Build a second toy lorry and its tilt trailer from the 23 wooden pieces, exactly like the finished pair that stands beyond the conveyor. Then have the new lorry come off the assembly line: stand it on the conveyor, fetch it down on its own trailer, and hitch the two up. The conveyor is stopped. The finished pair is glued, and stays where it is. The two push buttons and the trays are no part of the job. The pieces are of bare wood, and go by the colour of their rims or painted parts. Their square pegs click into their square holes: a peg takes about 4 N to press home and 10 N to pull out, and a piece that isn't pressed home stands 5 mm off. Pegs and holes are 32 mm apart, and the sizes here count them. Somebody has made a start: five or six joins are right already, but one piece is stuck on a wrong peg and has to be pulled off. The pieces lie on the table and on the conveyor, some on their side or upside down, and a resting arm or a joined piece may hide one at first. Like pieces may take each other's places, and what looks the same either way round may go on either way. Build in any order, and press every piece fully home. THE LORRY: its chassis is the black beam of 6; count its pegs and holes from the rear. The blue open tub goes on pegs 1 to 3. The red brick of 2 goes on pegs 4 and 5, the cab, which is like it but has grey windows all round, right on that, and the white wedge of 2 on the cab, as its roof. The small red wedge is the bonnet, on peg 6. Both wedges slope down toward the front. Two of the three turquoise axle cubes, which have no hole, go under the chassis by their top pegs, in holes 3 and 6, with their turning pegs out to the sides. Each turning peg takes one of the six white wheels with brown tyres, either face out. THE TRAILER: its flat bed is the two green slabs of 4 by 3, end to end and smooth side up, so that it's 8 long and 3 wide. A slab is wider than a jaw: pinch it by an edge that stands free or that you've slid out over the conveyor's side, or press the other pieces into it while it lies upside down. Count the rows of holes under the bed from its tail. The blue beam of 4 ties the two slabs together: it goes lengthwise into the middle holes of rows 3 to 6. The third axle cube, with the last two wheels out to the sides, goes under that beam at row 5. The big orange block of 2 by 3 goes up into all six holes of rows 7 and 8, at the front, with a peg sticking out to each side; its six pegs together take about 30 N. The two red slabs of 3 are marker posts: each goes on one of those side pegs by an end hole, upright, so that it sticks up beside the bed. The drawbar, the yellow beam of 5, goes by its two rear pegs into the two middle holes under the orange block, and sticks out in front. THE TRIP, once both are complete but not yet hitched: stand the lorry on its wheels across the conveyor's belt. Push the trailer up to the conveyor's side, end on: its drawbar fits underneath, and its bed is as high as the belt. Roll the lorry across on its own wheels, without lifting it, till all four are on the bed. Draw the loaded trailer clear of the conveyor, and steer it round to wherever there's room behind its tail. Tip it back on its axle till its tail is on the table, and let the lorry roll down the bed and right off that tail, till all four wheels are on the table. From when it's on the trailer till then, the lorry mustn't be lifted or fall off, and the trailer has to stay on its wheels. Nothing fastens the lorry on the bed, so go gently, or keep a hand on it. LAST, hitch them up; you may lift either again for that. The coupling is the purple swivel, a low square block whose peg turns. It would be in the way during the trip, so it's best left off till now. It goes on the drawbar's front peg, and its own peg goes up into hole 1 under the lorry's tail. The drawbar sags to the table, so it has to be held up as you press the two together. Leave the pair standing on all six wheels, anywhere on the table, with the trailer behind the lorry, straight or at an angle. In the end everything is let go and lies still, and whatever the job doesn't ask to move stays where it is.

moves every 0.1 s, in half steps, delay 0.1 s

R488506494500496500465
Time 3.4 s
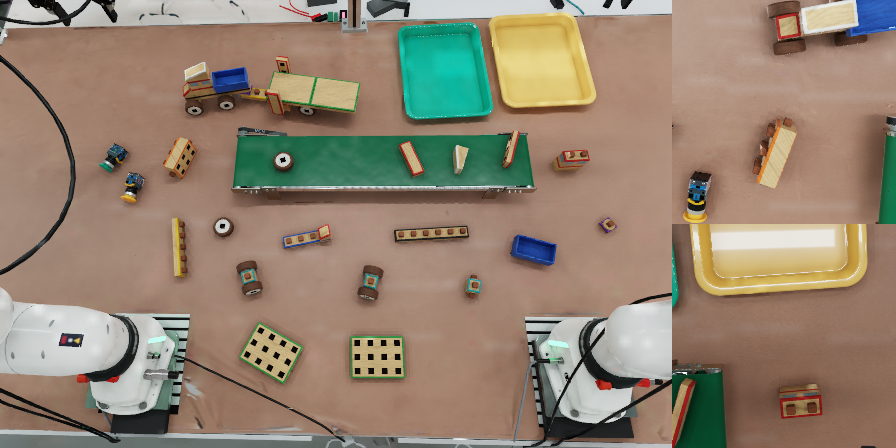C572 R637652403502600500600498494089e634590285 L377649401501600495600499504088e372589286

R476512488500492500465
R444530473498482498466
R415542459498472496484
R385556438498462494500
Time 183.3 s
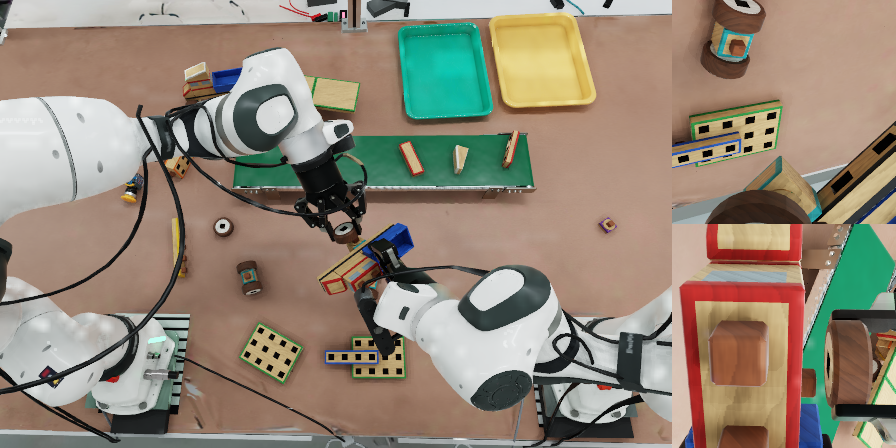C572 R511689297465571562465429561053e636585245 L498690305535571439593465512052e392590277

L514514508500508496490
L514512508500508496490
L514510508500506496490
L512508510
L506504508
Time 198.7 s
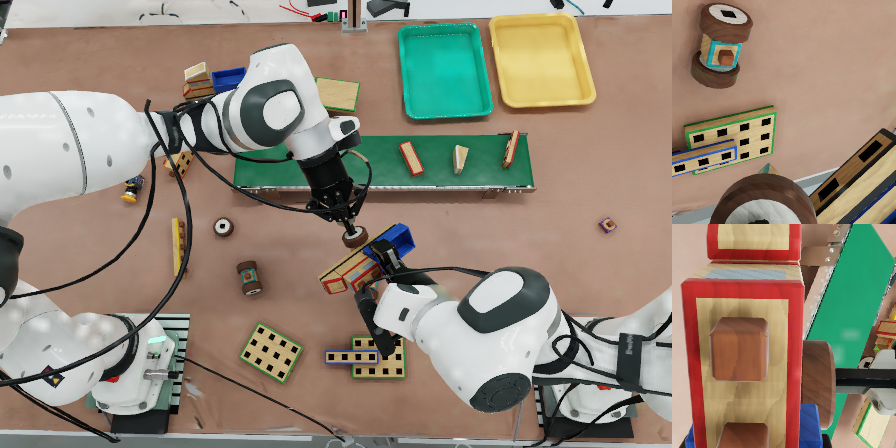C572 R512689297466570562465429561053e635585245 L500691307534571439593463509000e394591279

R496498500
R496498500
R496498500
R496498500
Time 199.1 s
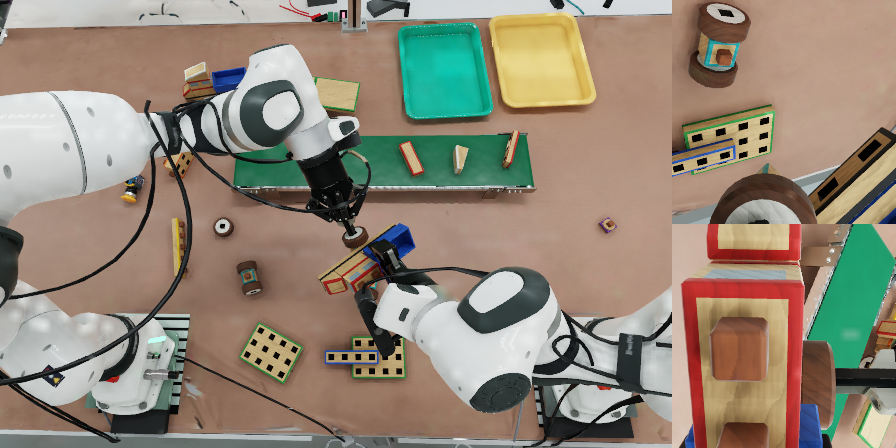C572 R512689297466570562465429561053e635585245 L500691307535571439592463509000e394591279

R496498500
R496498502
R496498502
R496498502 L498496502
R496498502 L498494504
R496498502 L494484512
R496500502 L488476520
L470472532502500504540
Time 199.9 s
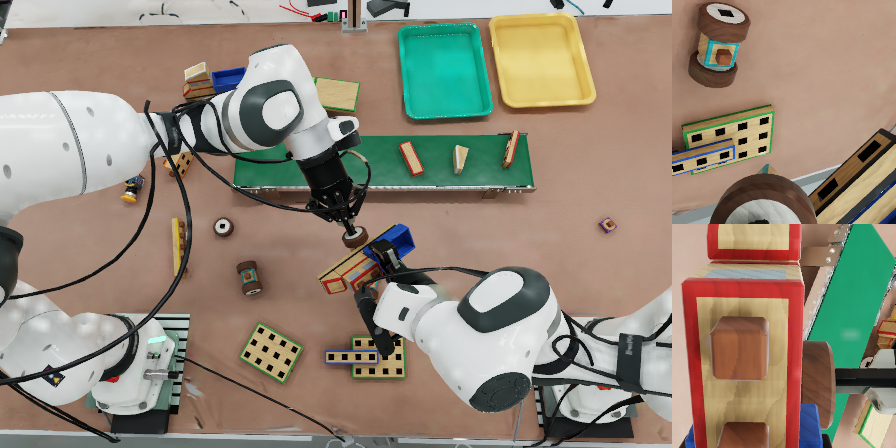C572 R512689297466571562466429562053e635585245 L500691308535571439592462509000e393591279

L453472543502498506540
R502508496 L421490549506492512540
R508516496 L393508553510488518540
R514524496 L363536548514484524540
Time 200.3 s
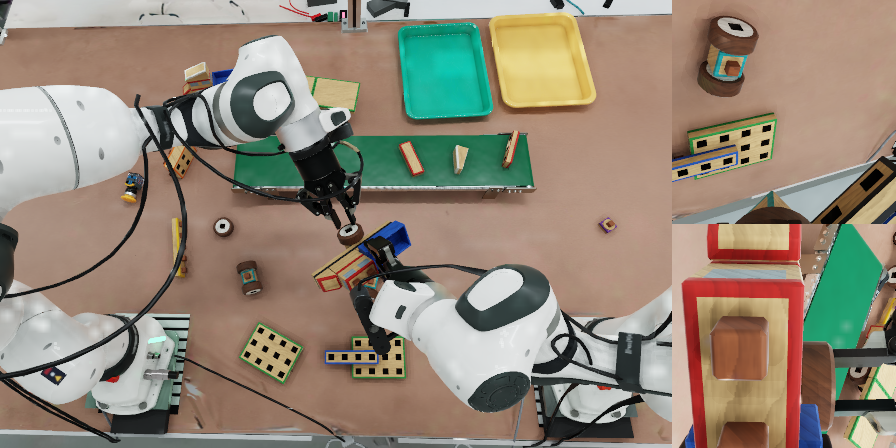C572 R509686297464569562467428561053e635585245 L496691312536572440592463512036e392590279

R516526496 L345554546518478528531
R514526494 L337564542520474530517
R512520494 L335568538522472530500
R506510496 L335568538522470530500
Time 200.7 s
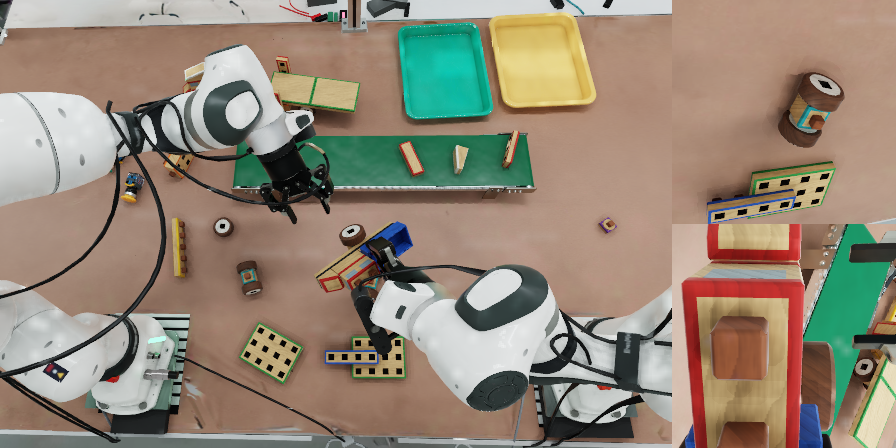C572 R511688297466570562466429561053e635585245 L477702319533579448594473519073e387588276

R502502498 L337566538522470530500
L339564538520470530500
R498496500 L341564540520470530500
R498496500 L343564540520470530500
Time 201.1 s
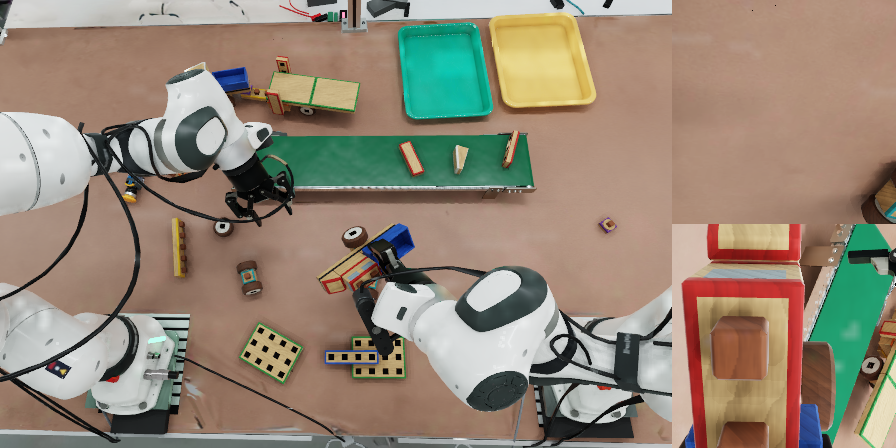C572 R511689297466571562465429562053e635585246 L454717324529587460594483530073e382586272

R498496500 L345564542520470530500
R498496500 L347562542520470530500
R498496500 L349562542518470530500
R498496500 L365554540516472526500
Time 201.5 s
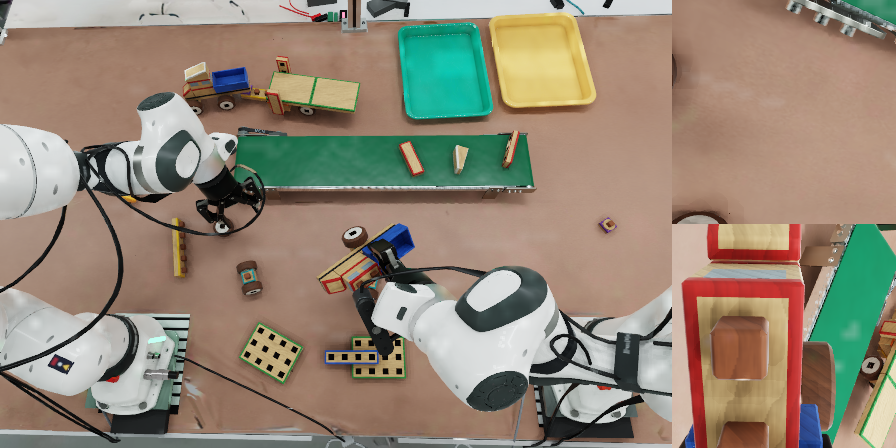C572 R511689297466571562465429562053e635585246 L432731328521594472591492541073e380586271

R498496500 L381548538514474524500
R498496500 L414534533512480518500
L438526529508484516500
L464512526504490510500
